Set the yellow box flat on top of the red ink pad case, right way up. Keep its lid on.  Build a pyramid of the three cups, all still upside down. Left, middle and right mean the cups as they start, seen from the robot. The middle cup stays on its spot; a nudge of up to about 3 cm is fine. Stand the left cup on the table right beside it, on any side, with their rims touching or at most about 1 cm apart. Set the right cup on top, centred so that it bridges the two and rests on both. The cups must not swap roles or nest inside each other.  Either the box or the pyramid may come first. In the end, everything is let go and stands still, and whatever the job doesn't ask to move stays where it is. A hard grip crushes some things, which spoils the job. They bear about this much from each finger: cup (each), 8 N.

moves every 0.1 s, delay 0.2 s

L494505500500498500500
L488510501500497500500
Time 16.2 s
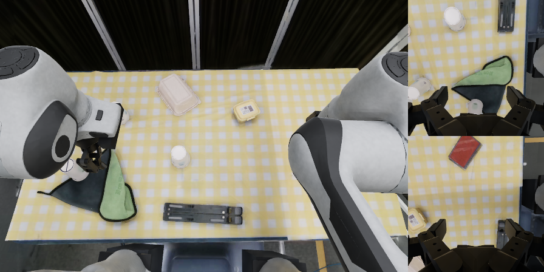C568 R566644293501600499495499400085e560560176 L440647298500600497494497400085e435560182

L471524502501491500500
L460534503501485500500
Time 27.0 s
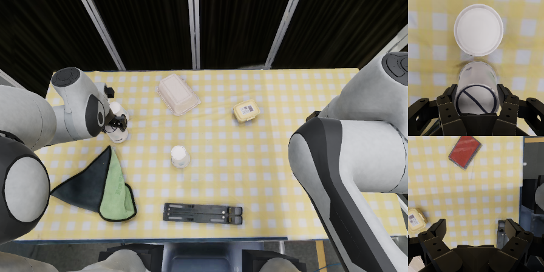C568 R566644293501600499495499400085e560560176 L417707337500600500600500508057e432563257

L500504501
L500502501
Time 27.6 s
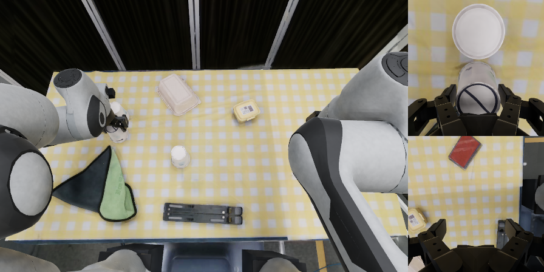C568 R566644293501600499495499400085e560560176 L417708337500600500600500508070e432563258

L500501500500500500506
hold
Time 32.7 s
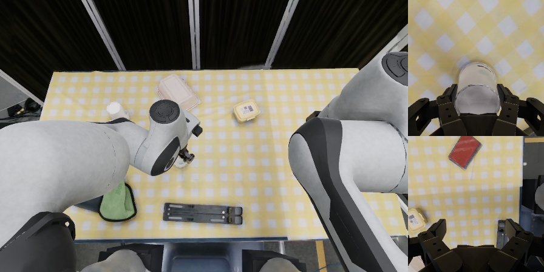C568 R566644293501600499495499400085e560560176 L479703313500600501576501435057e446557242

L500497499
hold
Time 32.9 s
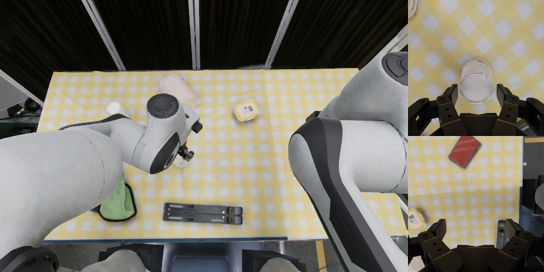C568 R566644293501600499495499400085e560560176 L479698313499600501576501435057e445555237

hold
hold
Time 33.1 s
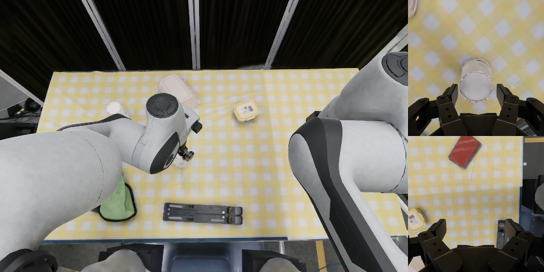C568 R566644293501600499495499400085e560560176 L479698313500600501576501435057e445555236

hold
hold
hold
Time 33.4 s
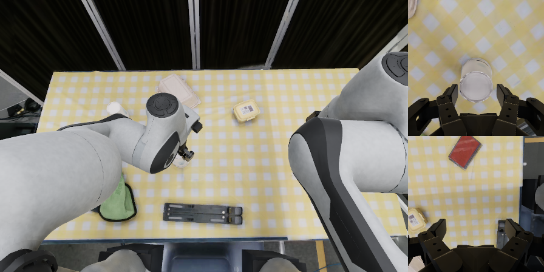C568 R566644293501600499495499400085e560560176 L479698313500600500576501435057e445555236

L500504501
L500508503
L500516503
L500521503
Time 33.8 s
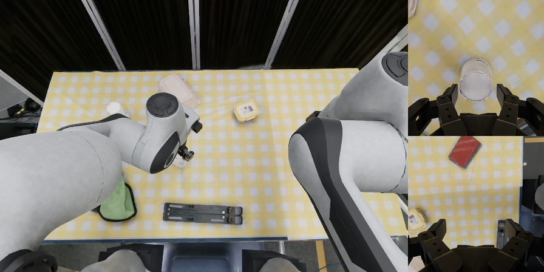C568 R566644293501600499495499400085e560560176 L479698313500600500576500435057e445555237

L500521502
L500518502
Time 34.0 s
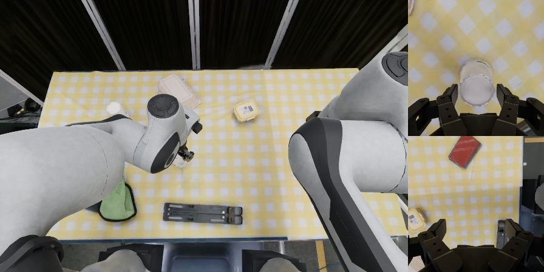C568 R566644293501600499495499400085e560560176 L479701313500600500576500435057e446556240

L500512502
L500509501
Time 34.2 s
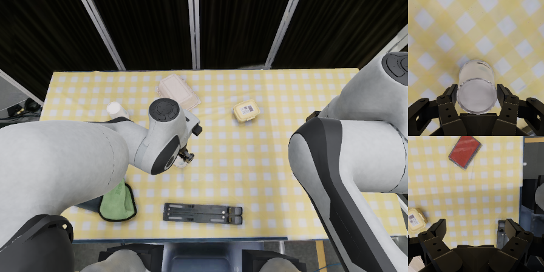C568 R566644293501600499495499400085e560560176 L479705313500600500576500435057e447557244

L501507501
L501508501
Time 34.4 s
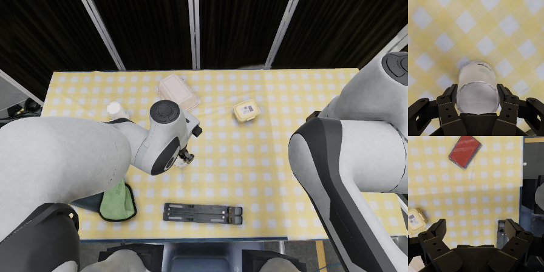C568 R566644293501600499495499400085e560560176 L479707313500600500576500435057e447558246

L501508501
L501507501
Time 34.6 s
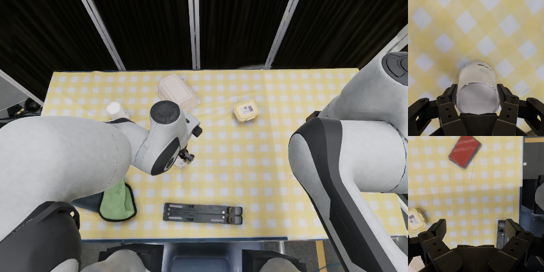C568 R566644293501600499495499400085e560560176 L479708313500600500576500435057e447558246

L500506500
L500505500
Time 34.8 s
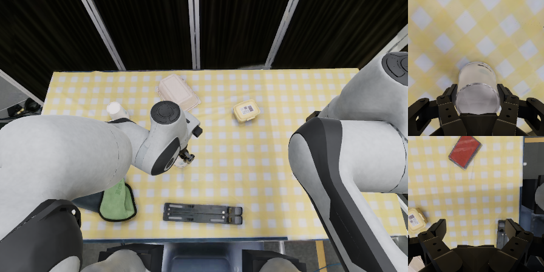C568 R566644293501600499495499400085e560560176 L479708313500600500576500435057e447559247

L500505500
L500505500
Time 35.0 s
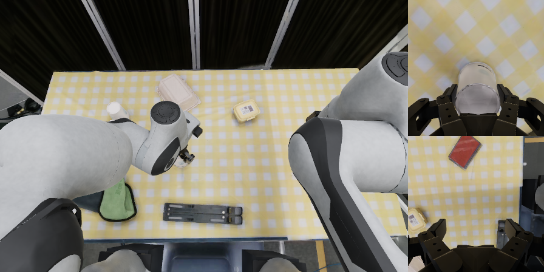C568 R566644293501600499495499400085e560560176 L479708313500600500576500435057e447559247

L500505500
L500504500
L500504500
L500504500
L500504500
L500504500
L500504500
L500501500
L500497500
L500486500
L500476500
L500472499
L500478498
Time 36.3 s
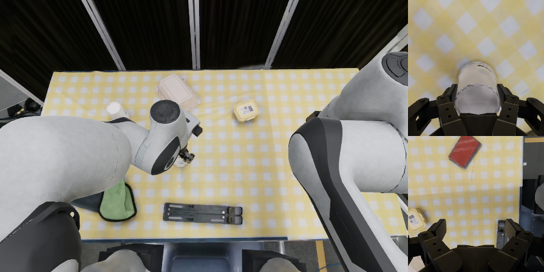C568 R566644293501600499495499400085e560560176 L479704314500600501576501435057e446557243

L499488498
L500492499
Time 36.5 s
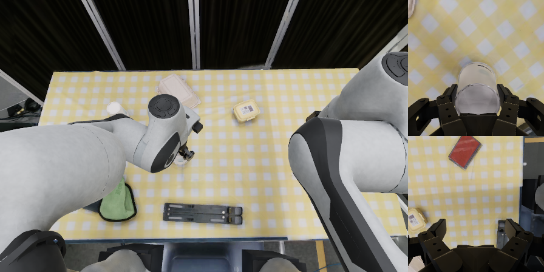C568 R566644293501600499495499400085e560560176 L479699314500600501576501435057e446556239

L500495499
L500498499
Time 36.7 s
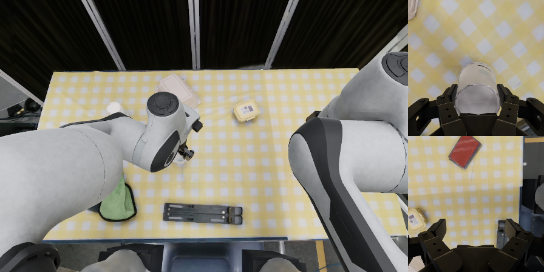C568 R566644293501600499495499400085e560560176 L479698314500600500576501435057e445555237

hold
hold
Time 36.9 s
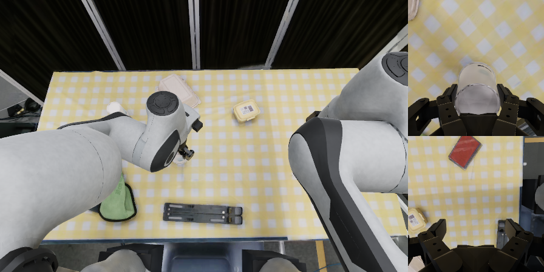C568 R566644293501600499495499400085e560560176 L479697313500600500576501435057e445555237

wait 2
L494493504500501500500
L487488507500503500500
L469476517499509500500
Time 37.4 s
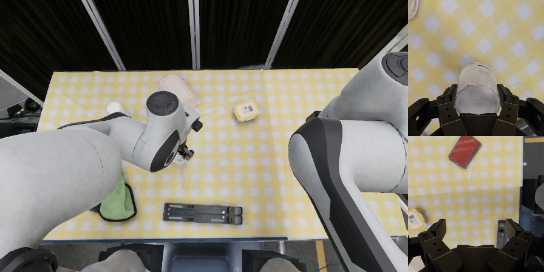C568 R566644293501600499495499400085e560560176 L479697314500600500576501435057e445555236

L457470523499514500500
L445469530500519499500
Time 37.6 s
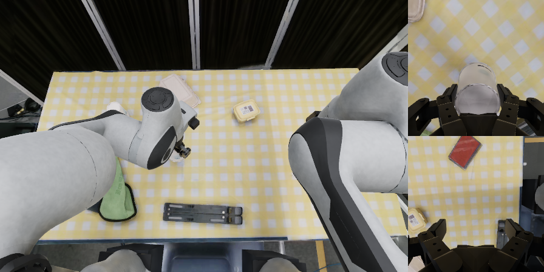C568 R566644293501600499495499400085e560560176 L475694316500600500573501432057e444554234

L443475531500523500500
L441485533499525500500
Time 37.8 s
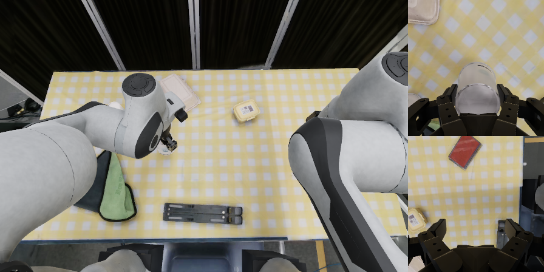C568 R566644293501600499495499400085e560560176 L462685323500600501561501421057e441554231

L439490535499526500500
L438497536499525500500
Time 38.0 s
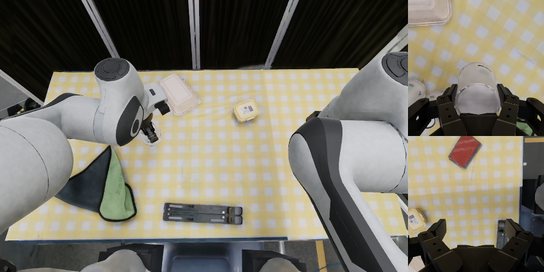C568 R566644293501600499495499400085e560560176 L453683327500600501549501413057e439553231

L439501535499523500500
L450501530500517500500
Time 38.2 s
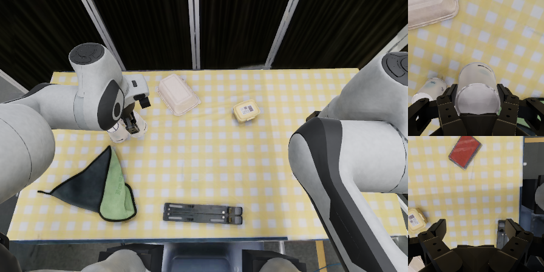C568 R566644293501600499495499400085e560560176 L436681336500600500527500404057e437555237

L459500526500512500500
L475500515500507500500
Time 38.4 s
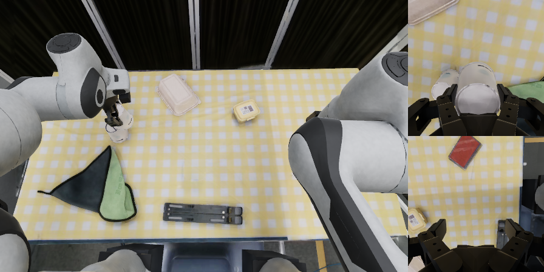C568 R566644293501600499495499400085e560560176 L427681341500600500517500401057e435556241

L484500510499503500500
L494501505
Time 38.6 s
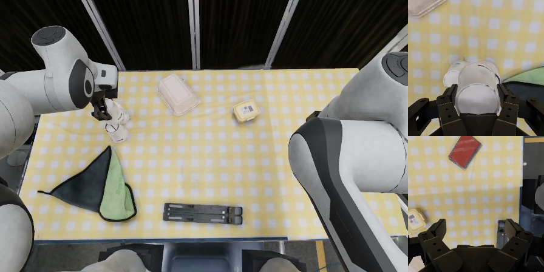C568 R566644293501600499495499400085e560560176 L419681346500600500509500400057e434557245

L498500502
hold
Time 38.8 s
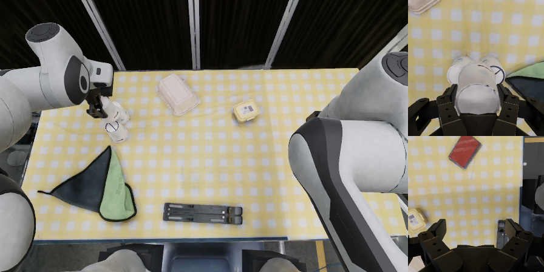C568 R566644293501600499495499400085e560560176 L416681347500600500507500400057e433558246

hold
hold
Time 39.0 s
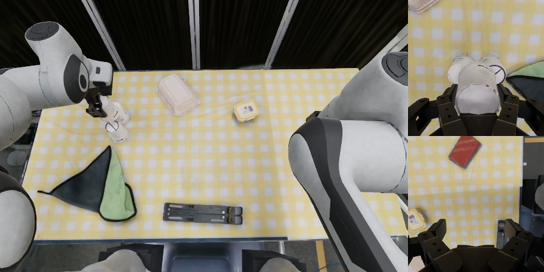C568 R566644293501600499495499400085e560560176 L416681348500600500507500400057e433558247

L501506500
L501512500
L501515501
L500514501
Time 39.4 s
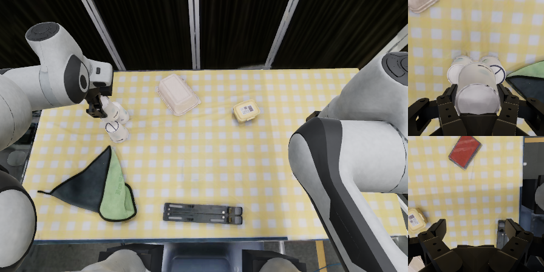C568 R566644293501600499495499400085e560560176 L417683347500600499507499400057e433558248

L500509501
L500507501
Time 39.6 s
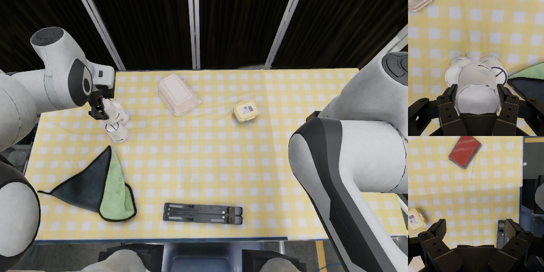C568 R566644293501600499495499400085e560560176 L417685347500600499507499400057e433559249

L500504501
L500502501
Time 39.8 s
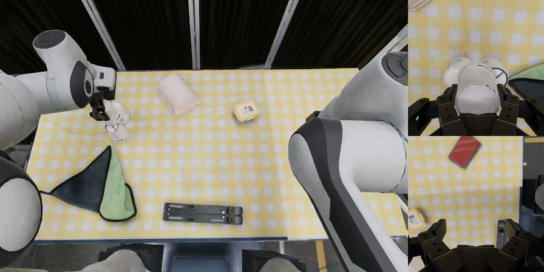C568 R566644293501600499495499400085e560560176 L417687347500600499507499400057e433559250

hold
hold
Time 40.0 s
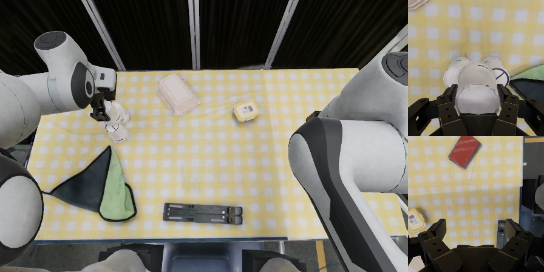C568 R566644293501600499495499400085e560560176 L417688347500600499507499400057e433560251

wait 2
R498506507 L500501500
R497511514500498500500 L500502500
R493527533500495500500 L500501500500500500528
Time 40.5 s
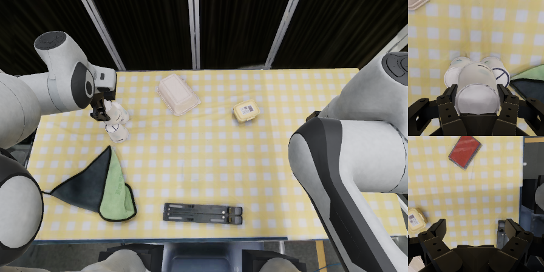C568 R566644294501600499495499400085e561560177 L417688347500600500507500400057e433560251

R490536546500493500500 L500500500500500500528
R488545556500491500500 L500491500500500500524
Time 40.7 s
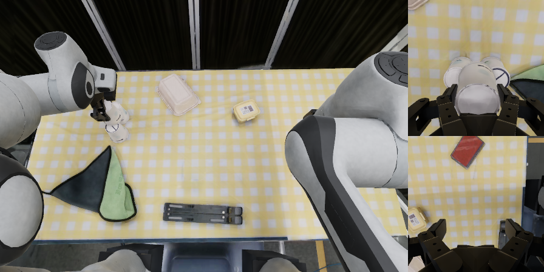C568 R565649299501600499499499400085e561557184 L417688347500600500507500400061e433560251

R487545558500489501500 L500482500500500500515
R488543558500488501500 L499460496500500500506
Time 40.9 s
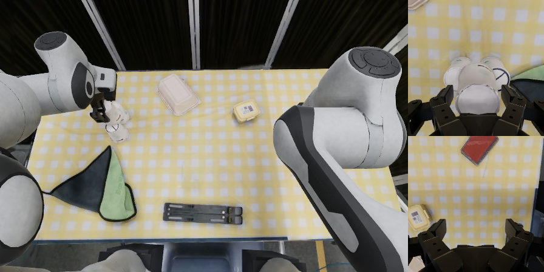C568 R563656307501600499504499400085e561554194 L417688348500600500507500400074e433559250

R488543557500488501500 L497447492
R488544557500487501500 L490453472
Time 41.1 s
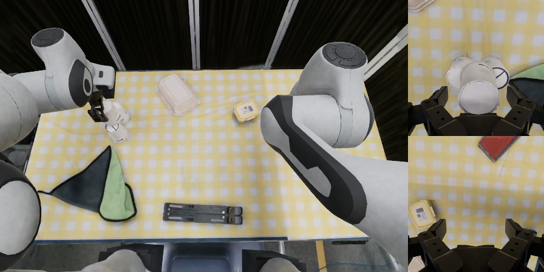C568 R559668322501600499515499401085e561553215 L417681348501600500507500400085e433558246

R488544558500487501500 L485468456
R488543558500489501500 L483486448
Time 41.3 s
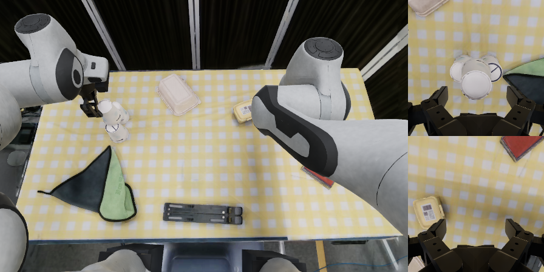C568 R558675330501600500522499402085e561554227 L416672346500600501507501400085e433556240

R488543557500490501500 L484489453
R489536548500492500500 L489493469
